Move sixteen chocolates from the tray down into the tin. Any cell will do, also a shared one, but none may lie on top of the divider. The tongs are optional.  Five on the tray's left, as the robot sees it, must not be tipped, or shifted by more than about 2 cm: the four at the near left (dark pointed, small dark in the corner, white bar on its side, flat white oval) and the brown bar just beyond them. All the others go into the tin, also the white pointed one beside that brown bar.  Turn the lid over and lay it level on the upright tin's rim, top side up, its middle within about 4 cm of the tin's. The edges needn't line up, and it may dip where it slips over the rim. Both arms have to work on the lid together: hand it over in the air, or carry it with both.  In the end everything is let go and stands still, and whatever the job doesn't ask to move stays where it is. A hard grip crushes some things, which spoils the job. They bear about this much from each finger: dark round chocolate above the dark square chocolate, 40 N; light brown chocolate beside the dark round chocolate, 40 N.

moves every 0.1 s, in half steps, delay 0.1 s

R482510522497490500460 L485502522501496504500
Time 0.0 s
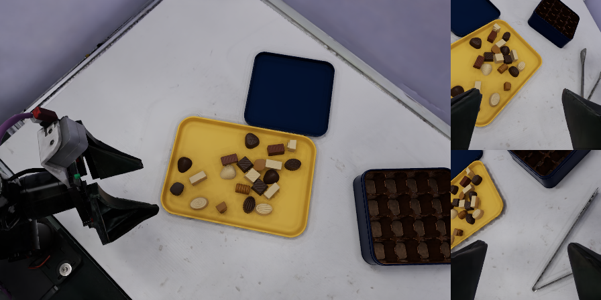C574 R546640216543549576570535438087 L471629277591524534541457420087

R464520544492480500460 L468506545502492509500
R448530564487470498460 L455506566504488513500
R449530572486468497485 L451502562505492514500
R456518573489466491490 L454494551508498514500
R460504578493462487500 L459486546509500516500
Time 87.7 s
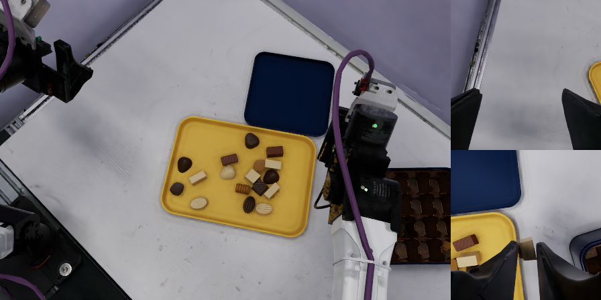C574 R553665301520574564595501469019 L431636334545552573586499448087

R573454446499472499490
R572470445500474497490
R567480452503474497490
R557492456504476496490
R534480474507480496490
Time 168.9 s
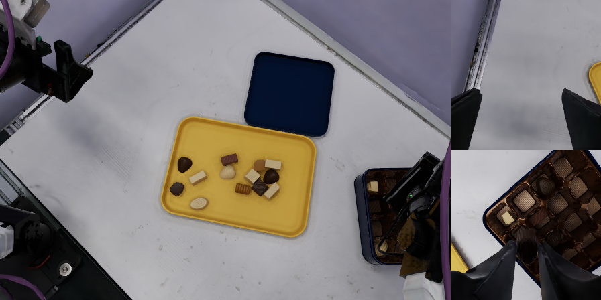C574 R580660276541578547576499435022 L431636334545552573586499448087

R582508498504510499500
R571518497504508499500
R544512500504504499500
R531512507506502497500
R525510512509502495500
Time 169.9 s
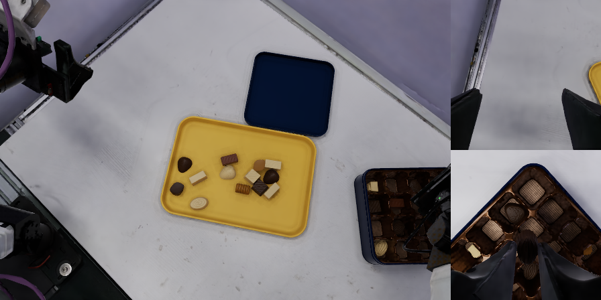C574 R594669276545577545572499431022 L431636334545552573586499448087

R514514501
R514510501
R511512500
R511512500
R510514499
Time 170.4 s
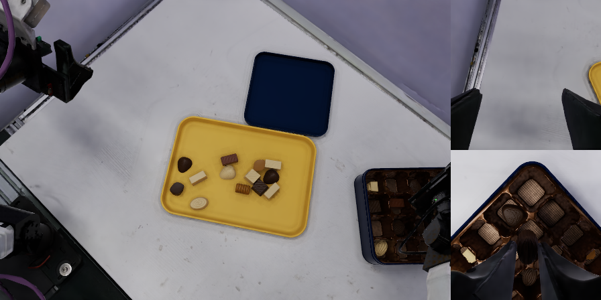C574 R595672276545577545572499430022 L431636334545552573586499448087

R511510500
R511506500
R511502500
R510500499
R510500499
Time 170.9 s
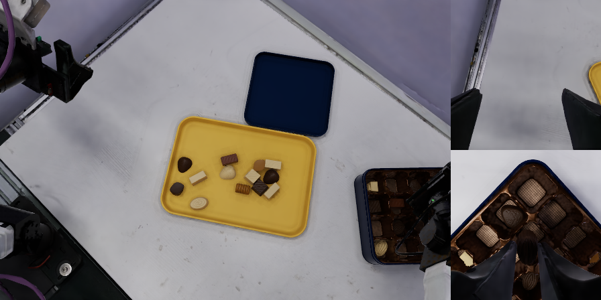C574 R595674277545577546572499430022 L431636334545552573586499448087

R509500498
R509500498
R506500497
R506500497
R504500499
R504500499
R504500499
R506500497
R504498499
R504498499
R506498500
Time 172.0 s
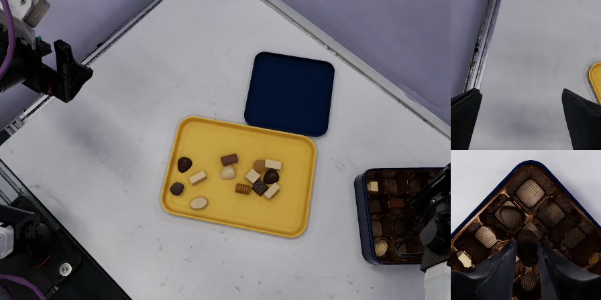C574 R596675276546576546572499430022 L431636334545552573586499448087

R507498499
R507498499
R506498500
R506498500
R506498500
R506496500
R506496500
R506496500
R506496500
R506496500
R504500499
R503504500
R501510499
R501514499
R501514499
R501510501
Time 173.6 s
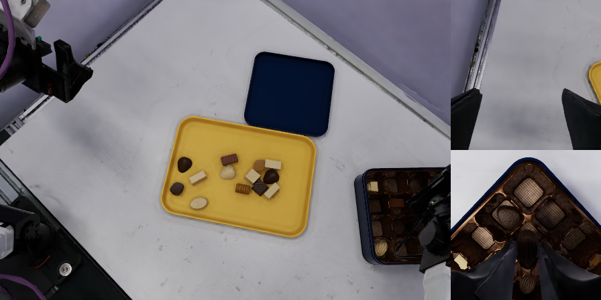C574 R596676276545577546571499430022 L431636334545552573586499448087

R503508500
R503508500
R501508499
R503504500
R501504499
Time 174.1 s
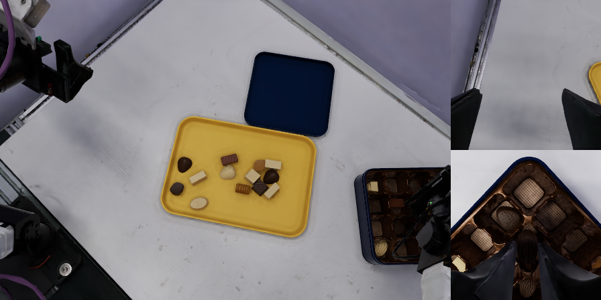C574 R596678276546576546571499430022 L431636334545552573586499448087

hold
hold
R501502499500500500514
R501502499500500500506
hold
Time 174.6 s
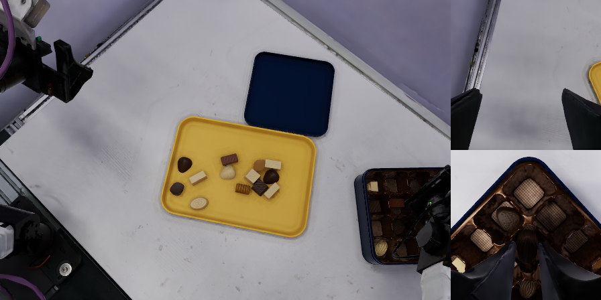C574 R596678276546576546571499430028 L431636334545552573586499448087

R500502497500500500495
hold
hold
hold
R503466503506500497500
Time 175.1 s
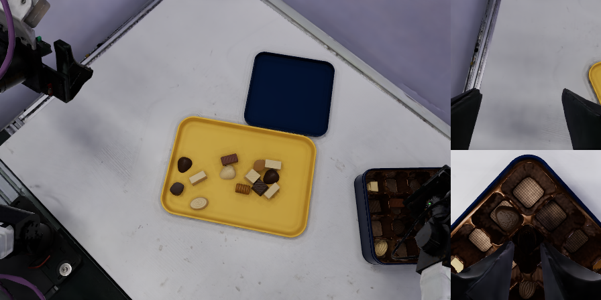C574 R596678276546576546571499430028 L431636334545552573586499448087

R504436504510500493500
R504408504516500491500
R504380504519500488500
R494356505519500488500
R484344506517500489500
R457360507512492492500
R432380509507484496500
R406410508501470499519
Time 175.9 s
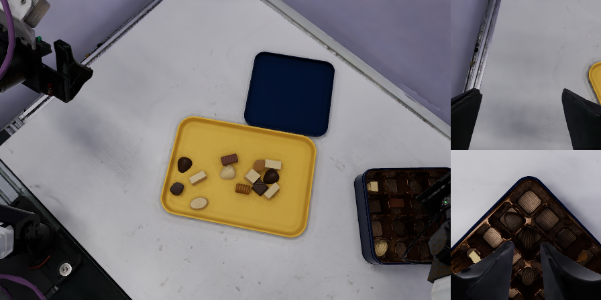C574 R596664277548571551572501430028 L431636334545552573586499448087

R389430513500458500519
R386448510499448501515
R389462504497446503500
R397466503496444501500
R398464504496442501500
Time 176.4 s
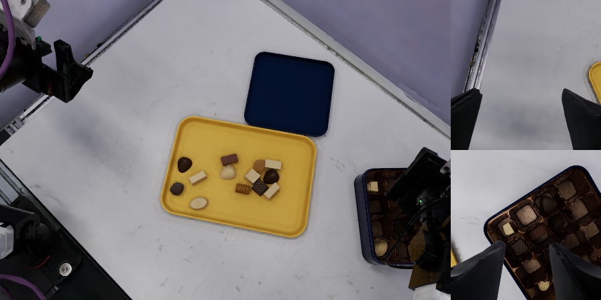C574 R580659279534573560586501449047 L431636334545552573586499448087

R396462506496440501500
R397464503496438501500
R398464502497438500500
R401464502497438500500
R401466502499438499500
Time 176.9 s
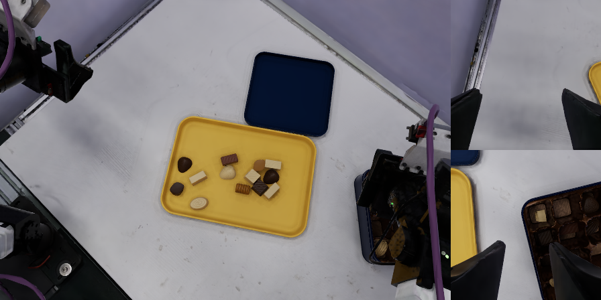C574 R566661281512576563598501480047 L431636334545552573586499448087

R401468502499438499500
R404470505500438500500
R406474505500438500500
R408482506499438499500
R405500503496438498500
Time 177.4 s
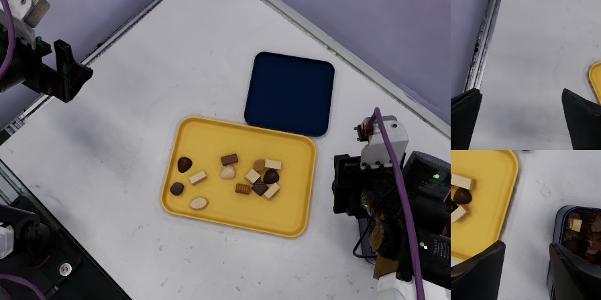C574 R553660282491578562599500514047 L431636334545552573586499448087

R401516502492438500500
R398528499490438501500
R398528499490438501500
R397526497492438500500
R401524496493442501500
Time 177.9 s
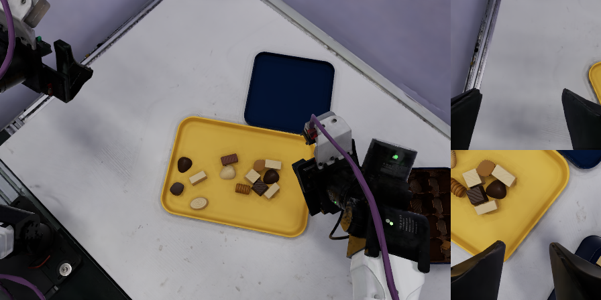C574 R539665284473580553589499546047 L431636334545552573586499448087

R404524493493448501500
R427514491494462503500
R441514492496472504500
R451514494497480503500
R459508494498484504500
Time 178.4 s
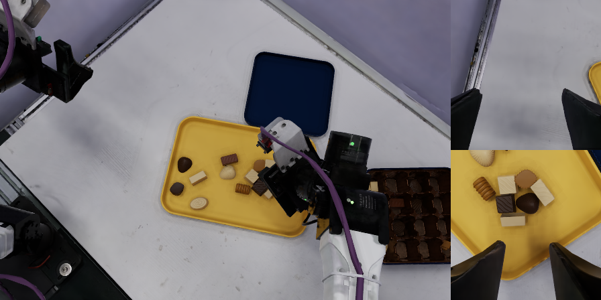C574 R527671285463582543575498566047 L431636334545552573586499448087

R461518493497488506500
R461526493497490506500
R466524493495494507500
R469520496497494506500
R472514499500494506500
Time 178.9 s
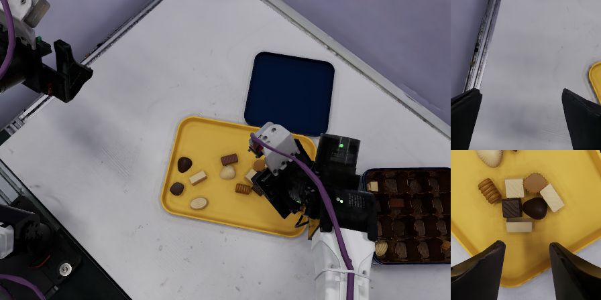C574 R525674284462583542572498569047 L431636334545552573586499448087

R472516496497496506500
R472518493497496506500
R473514495497496506500
R473516495497496506500
R476512495497496506500
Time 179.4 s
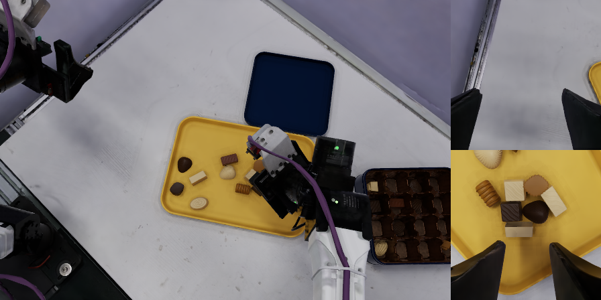C574 R524677284462582542572498569047 L431636334545552573586499448087

R476510495497496506500
R475508493495496507500
R475506493495496507500
R475504493495496507500
R475504491495496507500
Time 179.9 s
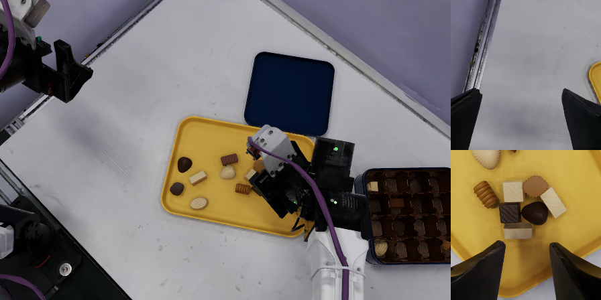C574 R524678285462582543572497569047 L431636334545552573586499448087

R475504491495496507500
R475504491494496505500
R473504492495496507500
R475502493495496507500
R475502493495496507500
R475502491495496507500
R475502491495496507500
R475502491495496507500
R473502492495496507500
R475502493495496507500
R476502492494496505500
R479502492494498505500
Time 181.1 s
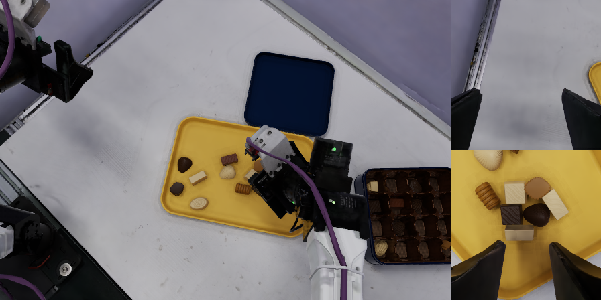C574 R523679285462582543572497570047 L431636334545552573586499448087

R482502492494498505500
R482500492496498504500
R482500492496498504500
R482500492496498504500
R483500491496498504500
R483500491496498504500
R485500492496498504500
R488500492496498504500
R488500492496498504500
R488500492496500504500
R489500491496500504500
R489500491496500504500
R488500492496498504500
R488500492496498504500
R489500491496498504500
R489500491496500504500
R489500491496500504500
R489500491496500504500
R489500491496498504500
R489500491496498504500
R490500493496498504500
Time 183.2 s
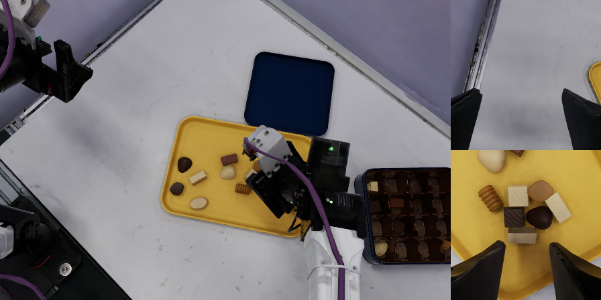C574 R522679285461582542571498570047 L431636334545552573586499448087

R490502493
R490502493
R490502493
R490502493
R490502493
R492502491
R492502491
R493502493
R495502494
R495500494
R495506494
R493510495496494501500
R493516495496494501500
R494520497496492501500
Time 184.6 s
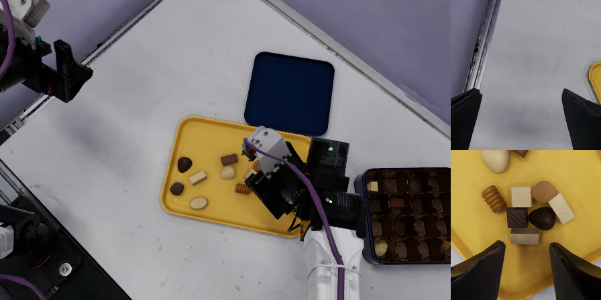C574 R522679284460582541571500571047 L431636334545552573586499448087

R496518498499492501500
R497512500500494500500
R497510500
R499512501
R499516501
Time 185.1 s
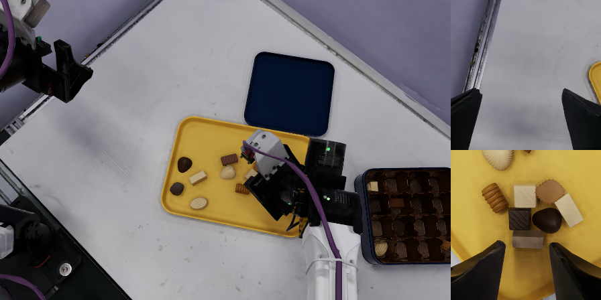C574 R521683284458582538569501572047 L431636334545552573586499448087

R497518503
R498518504
R498518504
R498514504
R498512504
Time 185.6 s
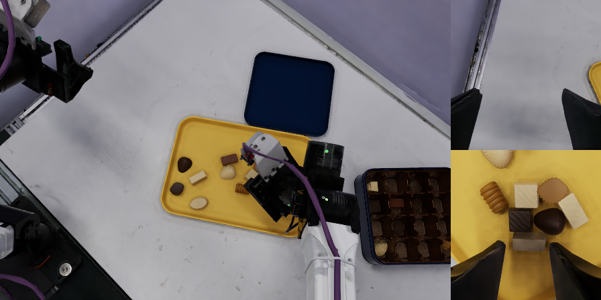C574 R521685283458583538569502572047 L431636334545552573586499448087

R498508504
R498506504
R498506504
R497506503
R497506503
R497506503
R497506503
R499506501
R497506503
R499506501
R497504503
R497504503
R497504503
R497504503
R497504503
R497504503
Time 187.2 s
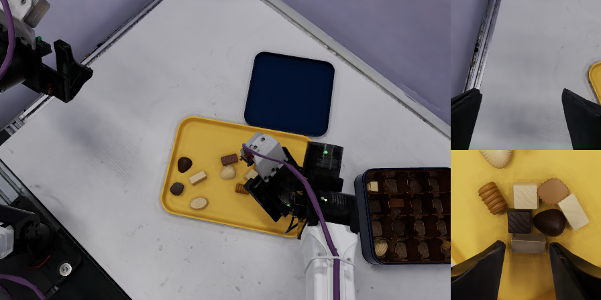C574 R521686284458582538569501572047 L431636334545552573586499448087

R499504501
hold
hold
hold
R500500500501500501479
